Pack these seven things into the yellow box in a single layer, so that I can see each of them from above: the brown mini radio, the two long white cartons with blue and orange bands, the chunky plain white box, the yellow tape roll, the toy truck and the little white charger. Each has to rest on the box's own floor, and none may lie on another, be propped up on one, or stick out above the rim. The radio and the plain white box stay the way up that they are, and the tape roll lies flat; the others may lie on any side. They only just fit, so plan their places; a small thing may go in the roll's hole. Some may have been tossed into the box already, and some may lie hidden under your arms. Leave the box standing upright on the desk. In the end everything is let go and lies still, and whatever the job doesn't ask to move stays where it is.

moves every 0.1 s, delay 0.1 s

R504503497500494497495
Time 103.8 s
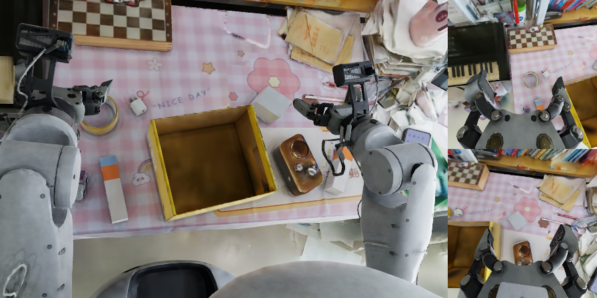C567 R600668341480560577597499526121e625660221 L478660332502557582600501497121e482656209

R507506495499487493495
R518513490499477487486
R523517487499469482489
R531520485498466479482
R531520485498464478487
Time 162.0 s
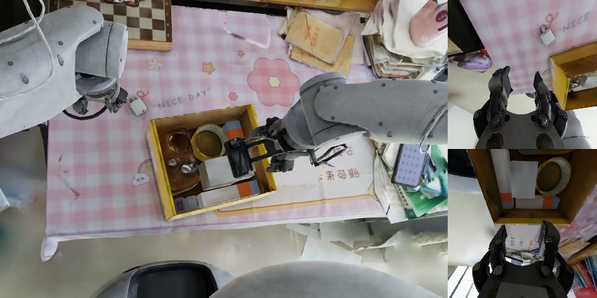C567 R576681310495600498471500596068e641574289 L492691331503600506600497501046e446599268

R565485520499503505500e559508462 L536521519496466500500
R565485521499503505500e554513459 L531518516497471501500
R564485521499503506500 L528515513497476500500
R561486521500503505500 L519511510498483500500e534475522
R561486520500503505500 L509508512499484503500e533475519
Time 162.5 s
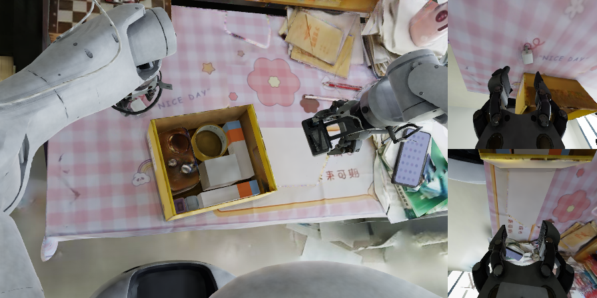C567 R605675318488599495470501595068e664576274 L507699338503600501588497547047e463608277

R546490515500503504500 L502503510500491503500e522484512
R534492512500503502500 L498500505501499503500
R517495506e493479501 L498499501
R508496504
R501498501 L502500499
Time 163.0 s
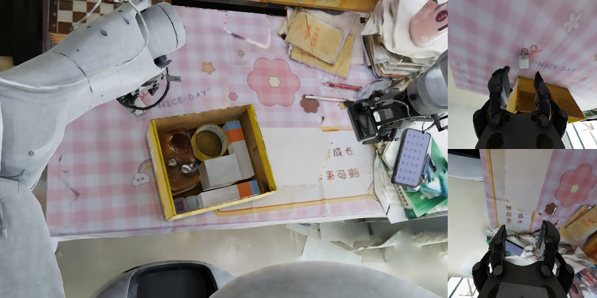C567 R625671325482598495473500596068e669571266 L509701342500600501581500559047e471601282

hold
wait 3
L501509500500498500500
L502518500500496500500
L502527499499497500500
L501531499
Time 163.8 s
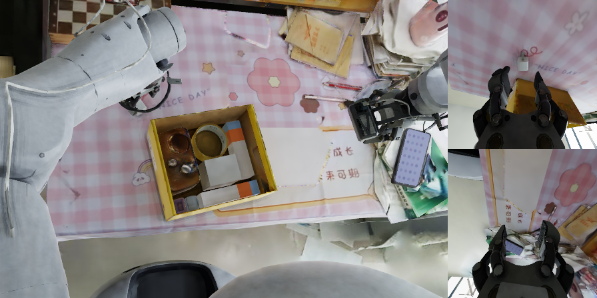C567 R625671325483598495473500596068e668570266 L509706342500600501579500561047e474604282

L499527499
L498521499
L499510500500499500460
L498504499500499500460e503498501
L498501500500500500465e501496502
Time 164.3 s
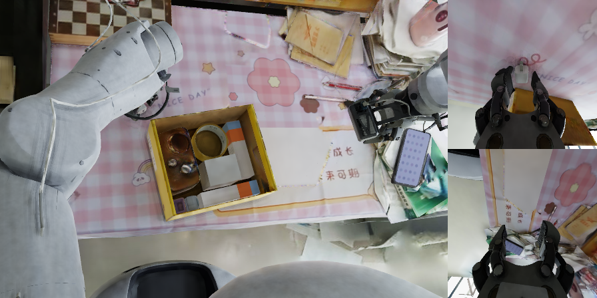C567 R625671325483598495473500596068e668571266 L510715342500600500579500561035e480610281

L497501500500501501475
L499500500500500501475
L499500500500500500475
hold
hold
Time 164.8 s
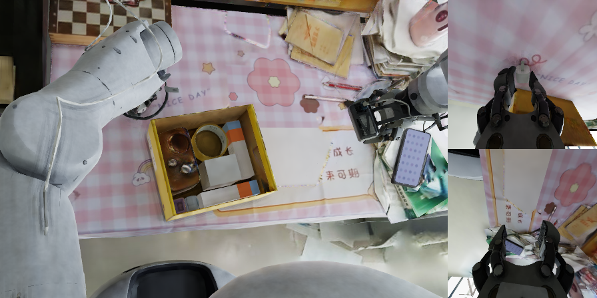C567 R625671325483598495473500596068e668571266 L509715342500600500579500561025e480609282

hold
hold
L499489500
L499479500
L501458503
L502444502
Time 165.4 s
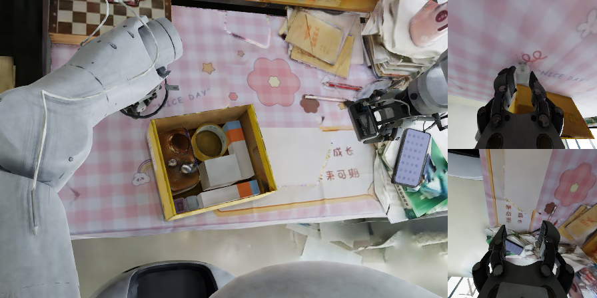C567 R625671325483598495473500596068e668571266 L509710341499600499579501562025e477604282

L507438502502511499490
L509440499501522500490
L514456495501533501490e508449504
L515470494502541501490e514458503
L517485490501545502490
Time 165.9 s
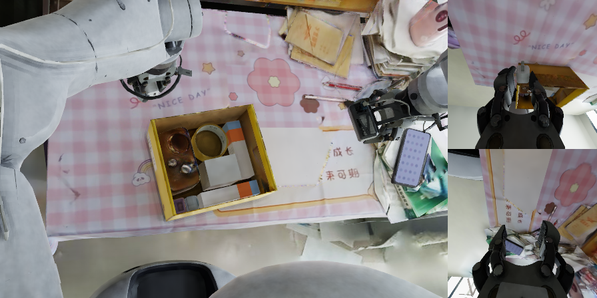C567 R625671325483598495473500596068e668571266 L515684339502600500596498529025e472583284

L517492491500545502490
L519496490500545502490
L519498490501544501490e510497502
L520499490500544501490e507501501
L523500489499544500490
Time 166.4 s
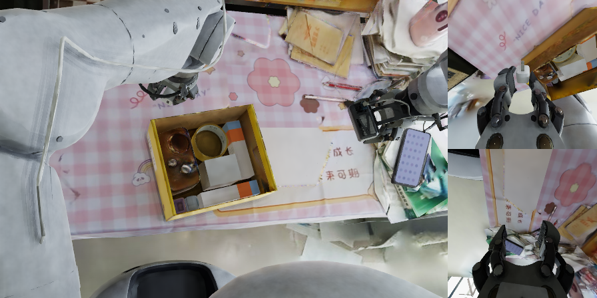C567 R625671325483598495473500596068e668571266 L524681335500600500586500449025e480575285

L523500489500544500490
L521499490500544500490
L521499490500545500490
L521499491501544500490e508504501
L521499490501544500490e506507501
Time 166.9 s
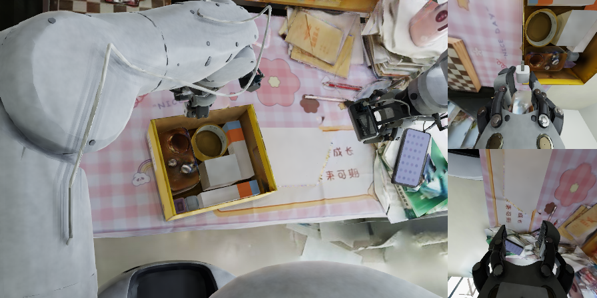C567 R625671325483598495473500596068e668571266 L534681329500600500521500402025e486575286

L524499489499544499490
L524499489499544500490
L524500490500544500490
L523500490500543499490
L522500489500542499490
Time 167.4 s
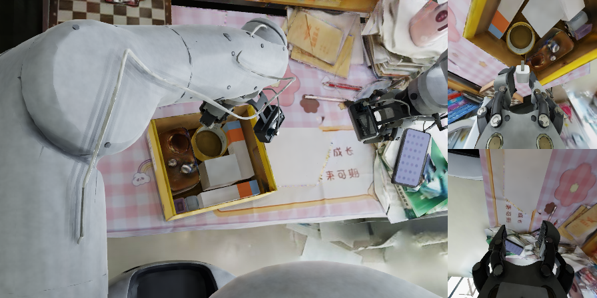C567 R625671325483598495473500596068e668571266 L544681325499600500442499418025e490576286

L519499490500532499490
L510499493500524502490e521485497
L504499498500511501490e513490498
L500499502
L499499502
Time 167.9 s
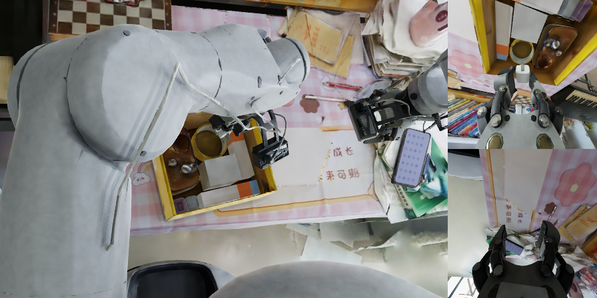C567 R625671325483598495473500596068e668571266 L551681321500600499414500449025e496574286

hold
hold
L500510501
L499520501501500501490
L499534499e517515500
L501541498e520520500
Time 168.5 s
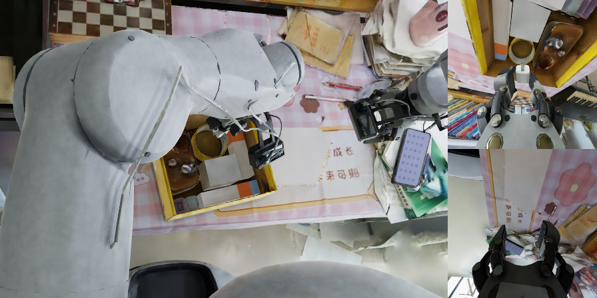C567 R625671325483598495473500596068e668571266 L550684322500600500414500449025e497576286

L498541499
L499538499
L500530498
L501523497
L501519499
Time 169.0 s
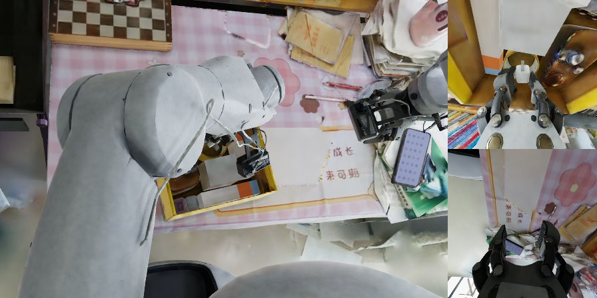C567 R625671325483598495473500596068e668571266 L550703322499600500414499449025e504587286

L501519499
L501518499
L501516498
L501509499
L501504499
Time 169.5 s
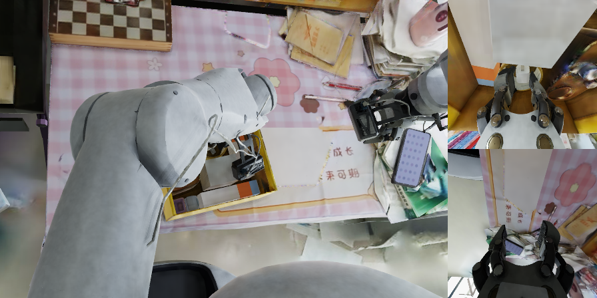C567 R625671325483598495473500596068e668571266 L550711322499600500414499449025e506595285

hold
hold
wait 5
L500500500500500500514
L500500500500500500507
L500500500500500500505
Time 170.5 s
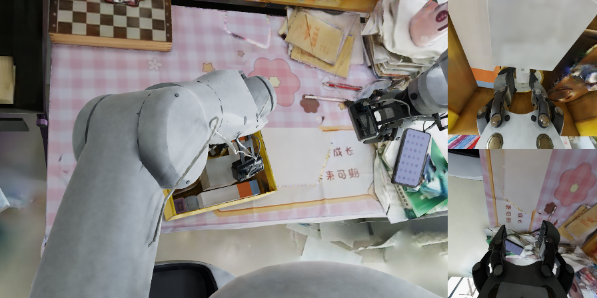C567 R625671325483598495473500596068e668571266 L550712322499600500414499449030e506595284

hold
hold
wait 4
L500490500
L500479500
L499460501
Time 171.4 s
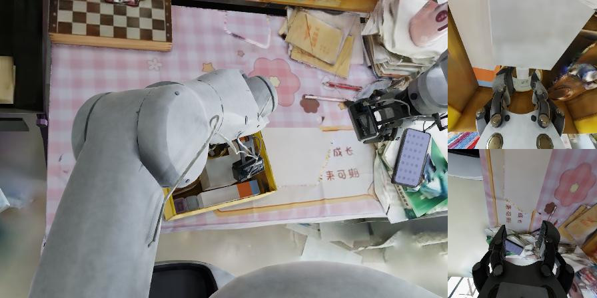C567 R625671325483598495473500596068e668571266 L551710321499600500414499450032e505593285

L497447501
L486442501
L474444499500500499500
L455458497498499498500
L444471494497499498500e463456490
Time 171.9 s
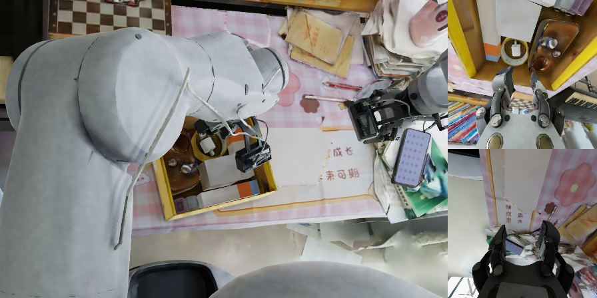C567 R625671325483598495473500596068e668571266 L543686320500600499414500450032e494573285

L435483493497499499500e464463488
L431486493497500500500
L431489492497499499500
L433489492497499498500
L433489491497499498500
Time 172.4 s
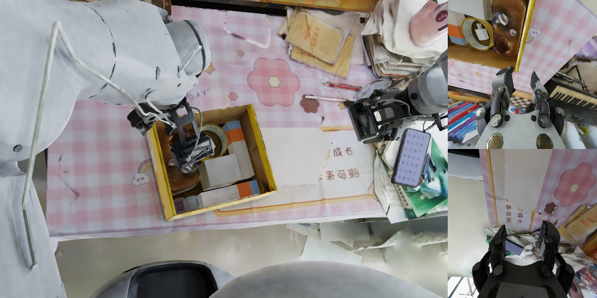C567 R625671325483598495473500596068e668571266 L512678316503600494413500450032e474558279

L433489492497499498500
L434490491497499498500
L433490492497498498500
L435490492497498499500
L437490494497498499500
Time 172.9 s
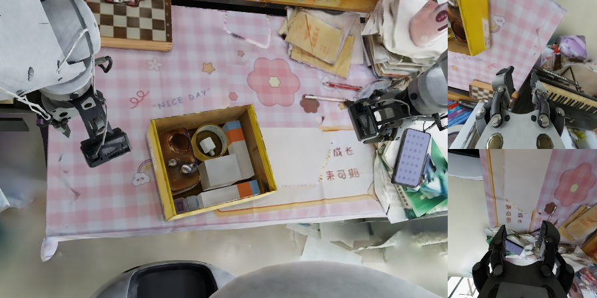C567 R625671325483598495473500596068e668571266 L482674312507599488413500450032e458553269

L453492495
L466494497e484501488
L486497499e490502493
L496499501
hold
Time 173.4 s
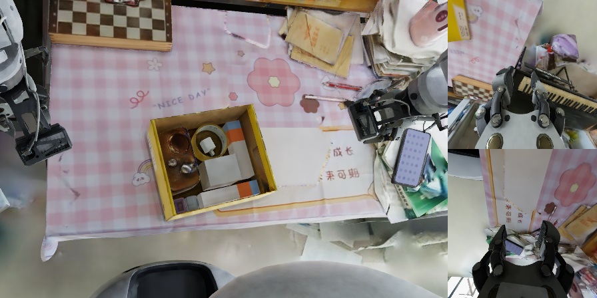C567 R625671325483598495473500596068e668571266 L461671309508599485414499449032e450552263

hold
hold
hold
hold
hold
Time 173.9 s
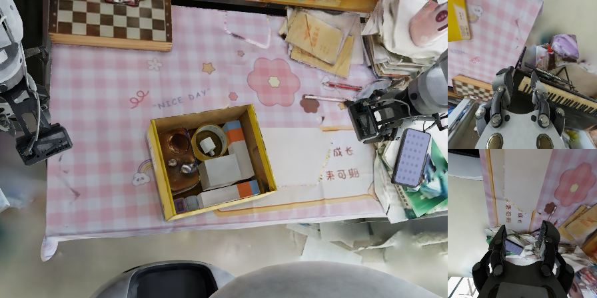C567 R625671325483598495473500596068e668571266 L461671309508599485414500449032e450552263

hold
hold
hold
hold
hold
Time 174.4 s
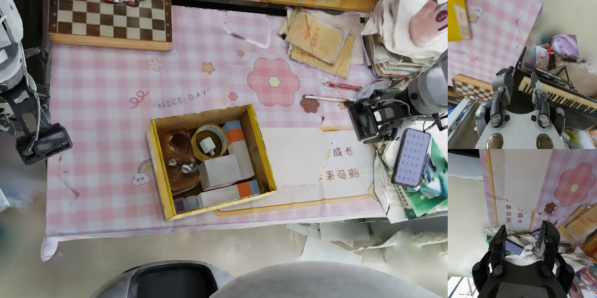C567 R625671325483598495473500596068e668571266 L461671309508599485414500449032e450552263

hold
hold
hold
hold
hold
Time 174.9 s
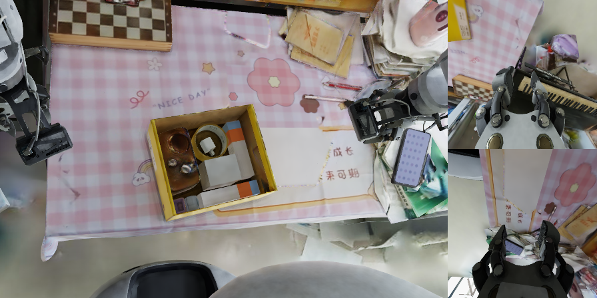C567 R625671325483598495473500596068e668571266 L461671309508599485414500449032e450552263

done
